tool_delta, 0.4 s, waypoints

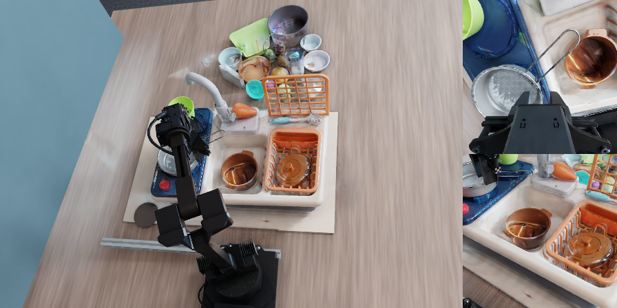R -291 797 483, -9 100 1, 89 8 -45, 25. Camera 976, -22 84 50, 97 25 0

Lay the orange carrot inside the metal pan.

R522521470500503532521
